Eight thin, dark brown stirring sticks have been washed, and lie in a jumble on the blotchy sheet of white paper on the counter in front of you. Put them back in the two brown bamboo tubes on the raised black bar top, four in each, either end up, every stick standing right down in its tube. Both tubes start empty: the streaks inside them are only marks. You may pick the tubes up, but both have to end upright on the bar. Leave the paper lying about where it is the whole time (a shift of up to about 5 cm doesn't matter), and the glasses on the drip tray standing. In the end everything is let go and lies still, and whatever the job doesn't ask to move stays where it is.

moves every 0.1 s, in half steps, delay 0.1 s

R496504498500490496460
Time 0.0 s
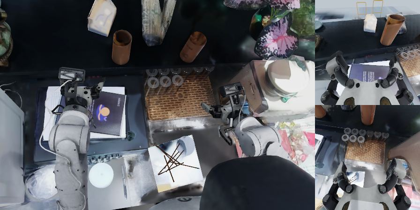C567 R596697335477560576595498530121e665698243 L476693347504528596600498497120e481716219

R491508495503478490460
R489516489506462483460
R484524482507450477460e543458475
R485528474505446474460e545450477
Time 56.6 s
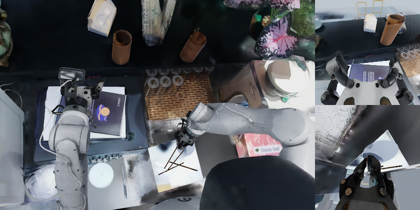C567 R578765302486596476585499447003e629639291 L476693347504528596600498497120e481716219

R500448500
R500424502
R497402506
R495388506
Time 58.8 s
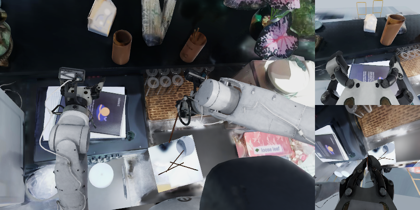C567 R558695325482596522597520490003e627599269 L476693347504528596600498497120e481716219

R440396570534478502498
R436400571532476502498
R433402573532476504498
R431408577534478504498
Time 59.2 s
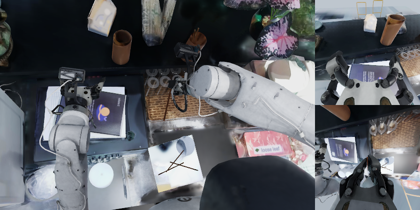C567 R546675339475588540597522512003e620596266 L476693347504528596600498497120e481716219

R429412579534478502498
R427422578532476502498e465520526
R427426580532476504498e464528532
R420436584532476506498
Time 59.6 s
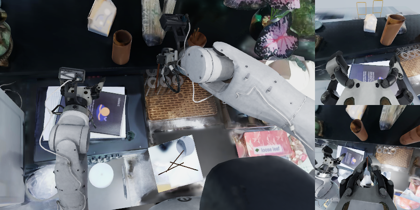C567 R532658355465576555593518533003e612598269 L476693347504528596600498497120e481716219

R418442587534476502498
R415454591534476502498
R417464593534476502498e434568547
R428480585530480503498e439578545
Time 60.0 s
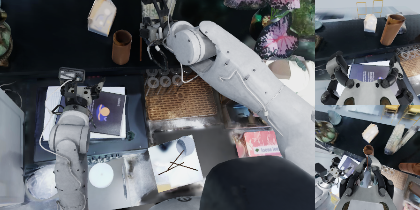C567 R515647374453560565584508553003e600607275 L476693347504528596600498497120e481716219

R433492573524482505498
R448500554520486502498
R465506542516492502498
R479506528510494501498
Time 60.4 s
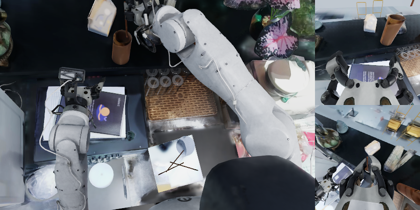C567 R503645385445549567578501563003e590619281 L476693347504528596600498497120e481716219

R488506517
R497504508
R500502504
hold
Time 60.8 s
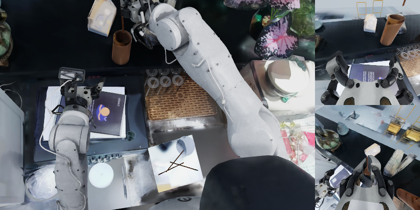C567 R502646387444547568577501564003e586624282 L476693347504528596600498497120e481716219

hold
hold
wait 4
R500520498
R500538496502500498498
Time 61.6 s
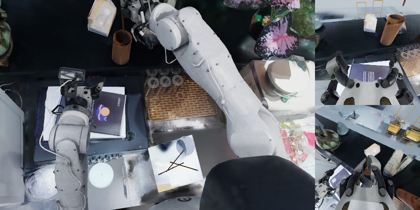C567 R502647387443547568577500564003e587624282 L476693347504528596600498497120e481716219

R505564492
R507576493
R509588491
R509590491e532522522
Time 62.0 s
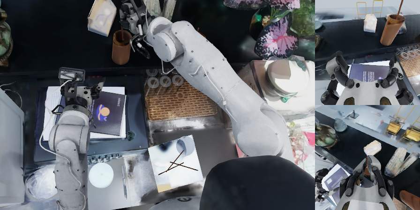C567 R503661386444546568577499564003e591624284 L476693347504528596600498497120e481716219

R509580493e528528521
R503568490
R503548494
R504536496
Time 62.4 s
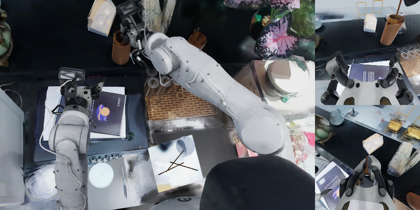C567 R504675384444547568577499564003e594628287 L476693347504528596600498497120e481716219

R504520498
R502514498
R502506500500500500517
R504502502500500500517
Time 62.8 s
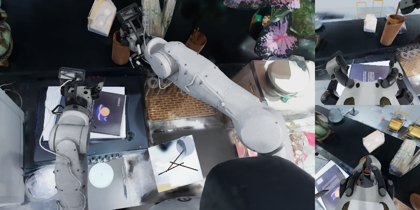C567 R504678384444547568577499564005e595629287 L476693347504528596600498497120e481716219

R502500502500500500514
hold
hold
hold
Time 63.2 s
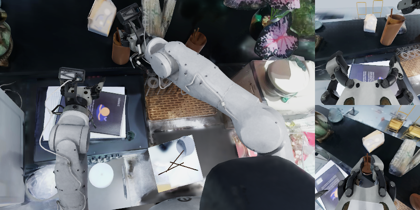C567 R504678384444547568577499564019e595629287 L476693347504528596600498497120e481716219

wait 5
R506492497494510503500
R513484491489520509500
R527474475480534516500
R540474462472546519500
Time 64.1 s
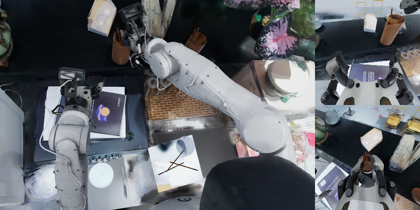C567 R508677383453551572586509551019e598626287 L476693347504528596600498497120e481716219

R548480445469548521500
R551490437471548521500
R560504428469548521500e562498507
R563510421469546521500e563514513
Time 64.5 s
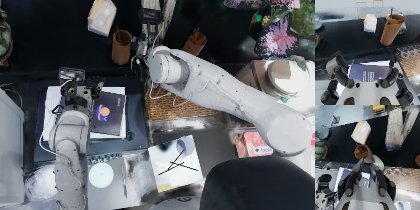C567 R519675373470560574595526517019e605622286 L476693347504528596600498497120e481716219

R568522415468546520500
R571530409468548520500
R575538408469548521500
R585542403470550519500e551464480
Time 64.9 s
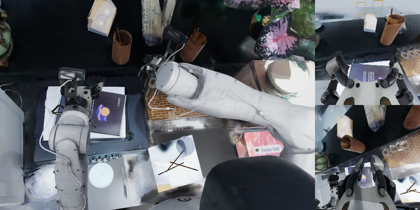C567 R533680357486573567589539477019e617623288 L476693347504528596600498497120e481716219

R592546398468550519500e553454472
R598544402472550515500
R593548410474546513500
R584552411474542513500
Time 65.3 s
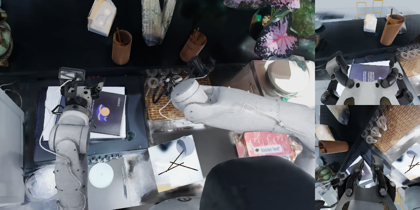C567 R550689338496585553567541439019e628618284 L476693347504528596600498497120e481716219

R582556413474540515500
R581560410474540515500
R580566412474540513500
R578568412476538513500
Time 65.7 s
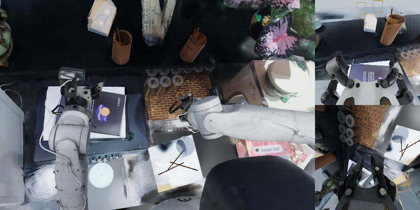C567 R569703319500594535537533413019e643622279 L476693347504528596600498497120e481716219

R576574412476538513500e581558479
R574580412474538513500e583570475
R567584409474536515500
R564584411474536513500
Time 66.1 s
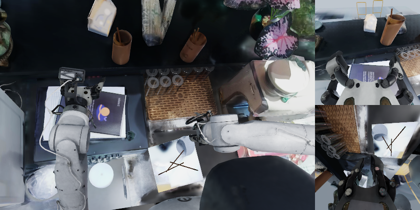C567 R583718302498598520508520402019e659633274 L476693347504528596600498497120e481716219

R561584408477532511500
R559584406479530512500e572576436
R548576413481526510500e561572436
R539568422483522508500
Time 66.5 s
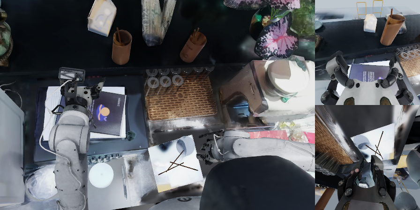C567 R595735286493599507485506401019e671644264 L476693347504528596600498497120e481716219

R526550445489516507500
R519540458491512505500
R511524475494508503500
R506514483496504502500
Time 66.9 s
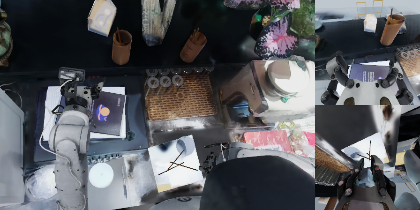C567 R599743277489599502476500403019e677651256 L476693347504528596600498497120e481716219

R503506492
R500502496
hold
hold
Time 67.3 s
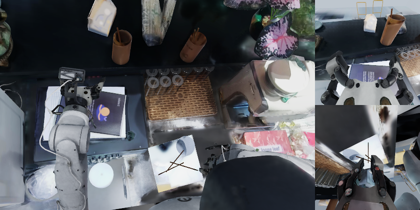C567 R600744276489599502476499403019e677652256 L476693347504528596600498497120e481716219

hold
R496530498
R494560497
R499558494
R501558494
R500566498498500498500
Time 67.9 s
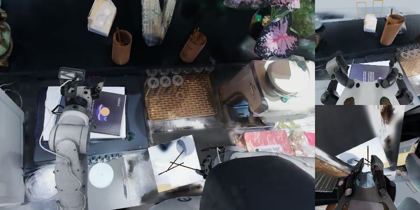C567 R598754277488599503476500403019e674654261 L476693347504528596600498497120e481716219

R502558496
R502542496e488524513
R502532498e493522505
R500522498
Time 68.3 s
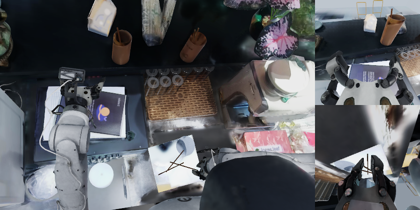C567 R599764276489599501476499403019e671657265 L476693347504528596600498497120e481716219

R500514500
R500506502500500500481
R500504502500500500481
R502504500500500500490
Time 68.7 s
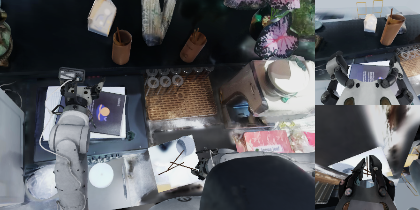C567 R598765276489599501476498403003e670658266 L476693347504528596600498497120e481716219

R502502500
hold
hold
R502490500
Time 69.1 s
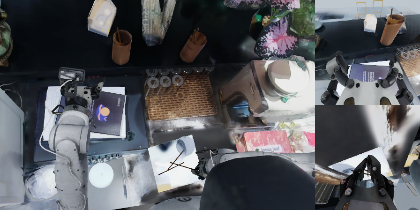C567 R598765276489599501476499403003e671658265 L476693347504528596600498497120e481716219

R502478500
R500448502
R498424504
R495402508
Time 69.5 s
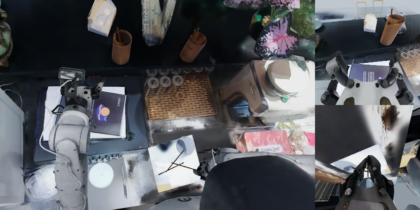C567 R599757275490599500476498403003e673656262 L476693347504528596600498497120e481716219

R497390508
R495428509
R495474509e508504487
R500496502e502510496
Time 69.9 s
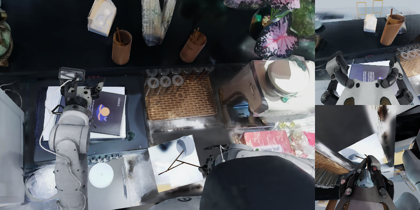C567 R598743276489599501476499403003e677652256 L476693347504528596600498497120e481716219

hold
hold
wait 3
R490484521506492497498
R477468540511486491498
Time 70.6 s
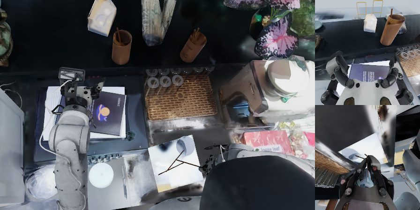C567 R598742277490600502478500403003e675652259 L476693347504528596600498497120e481716219

R458444572521474488498
R446428590528466485498
R439416596530462483498
R437412592530462483498
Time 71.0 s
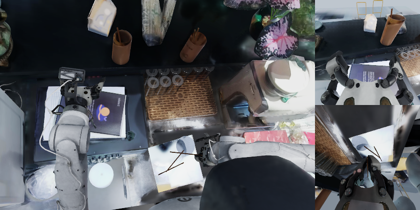C567 R589729292499599517500517401003e665645271 L476693347504528596600498497120e481716219

R436404585532460483498
R437400577534460482498
R435398575534460482498
R433400575532460483498
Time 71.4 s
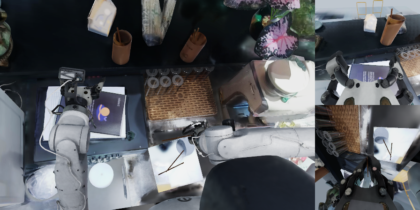C567 R576710307504592538532535412003e651633280 L476693347504528596600498497120e481716219

R431402577532462483498e435422507
R429404577532462483498e434418497
R431404579532464481498
R431408579530464483498
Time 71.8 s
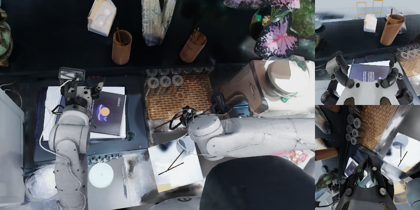C567 R563692322501581558559546434003e639620281 L476693347504528596600498497120e481716219

R425412578530464485498
R425414578530464485498e449460492
R423418578528464483498e451466492
R428418583530466481498
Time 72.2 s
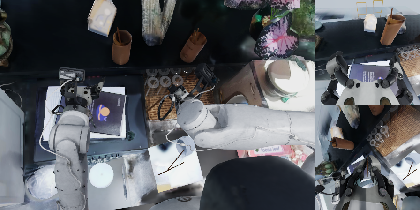C567 R547674338492568573580549464003e630615281 L476693347504528596600498497120e481716219

R424426582530464483498
R421432580528462483498
R419438579528462483498e450486496
R416440581530462483498e441470487
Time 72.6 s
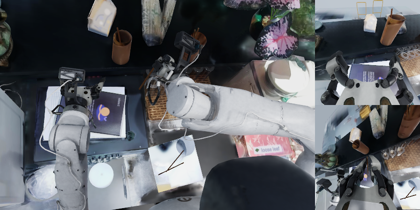C567 R530660354477553582591542499003e621613282 L476693347504528596600498497120e481716219

R422440586535460478498
R421446590535460478498
R422458588535460478498
R424466584535458478498
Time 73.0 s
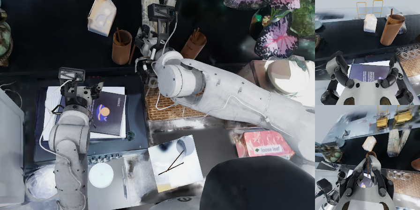C567 R512648371457536583590524536003e609611281 L476693347504528596600498497120e481716219

R438484571530464481498
R451494563526472483498
R463502544518478486498
R474504533513484491498e472540515
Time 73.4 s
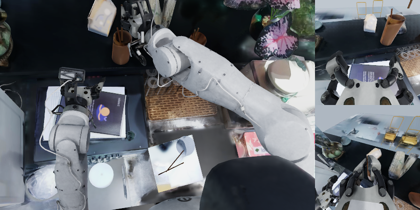C567 R501646382441528576580505560003e599617282 L476693347504528596600498497120e481716219

R486504521509490495498e487530513
R491508511504494498498
R492504503
hold
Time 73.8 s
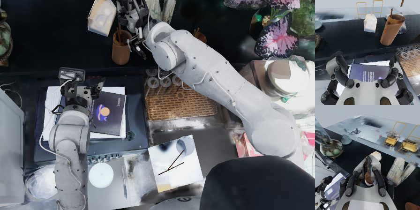C567 R499646385438525574577500564003e596621284 L476693347504528596600498497120e481716219

hold
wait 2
R502518498
R505536494
R507564493
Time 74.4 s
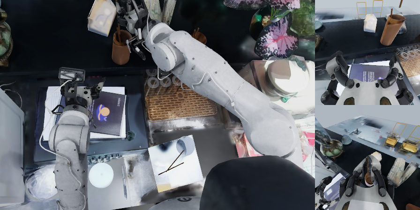C567 R499649385438525574577500564003e596622285 L476693347504528596600498497120e481716219

R507578493
R509588493
R509588493
R509576493
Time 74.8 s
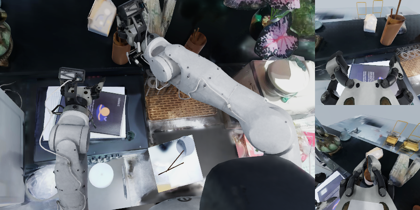C567 R500664383438525574577500564003e598627287 L476693347504528596600498497120e481716219

R507568493e514538516
R506548497e513532513
R502538496
R500520498
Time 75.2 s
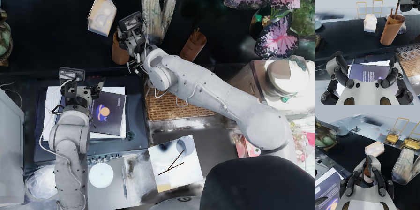C567 R501675382438525574577500564003e599632289 L476693347504528596600498497120e481716219

R502514498
R502506500498502498517
R502502500498502498517
R500498500500500500514
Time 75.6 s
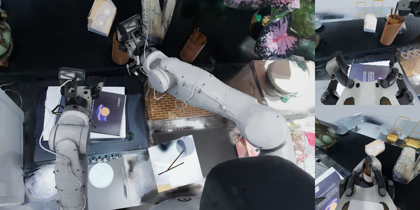C567 R501677382439526574577500564016e599633290 L476693347504528596600498497120e481716219

hold
hold
hold
hold
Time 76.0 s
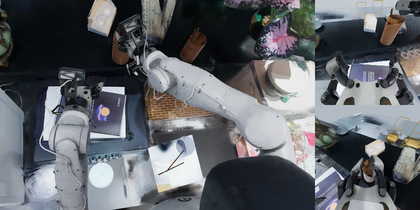C567 R501676382438526574577500564019e600631289 L476693347504528596600498497120e481716219

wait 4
R509492489492506501500
R518482480482512500500
R535474454468520500500
R554472434458526501500
R564482417455526503500
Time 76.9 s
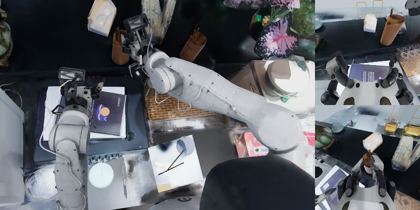C567 R508675376448540576585510552019e605625288 L476693347504528596600498497120e481716219

R568494411455528503500e570468488
R573514406454528501500e569482492
R573520404453526503500
R577530406455526503500
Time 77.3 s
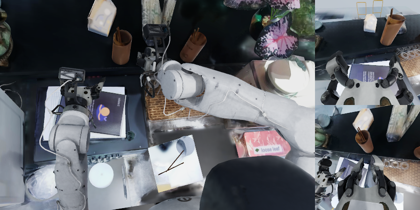C567 R526677356466568565594525523019e620618285 L476693347504528596600498497120e481716219

R579536408458526501500
R579544410458526501500e556496486
R576548412460524501500e549482477
R582554419462524500500
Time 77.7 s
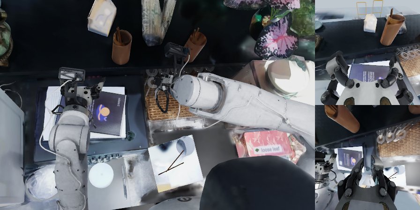C567 R542686337476585546595530495019e632617282 L476693347504528596600498497120e481716219

R583560423462526500500
R581568423462526500500e543490477
R579570424464524498500e539490476
R578576428464522498500
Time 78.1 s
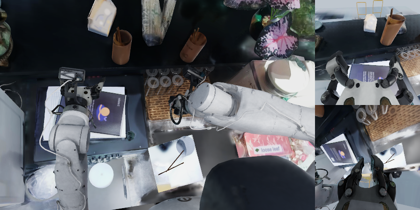C567 R558700321482595524592525470019e641616278 L476693347504528596600498497120e481716219

R574580430464522500500
R570588429464524500500e527508489
R568594431464524500500e519506494
R567600437466522498500
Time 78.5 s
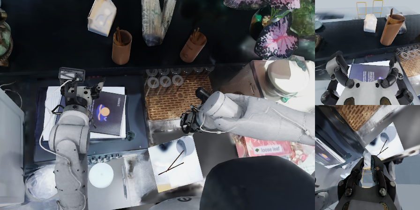C567 R570714308483599505586517453019e647619276 L476693347504528596600498497120e481716219

R561604440466522498500
R548600447470518499500
R537588460474514499500e488526521
R523568474482510500500e476512519
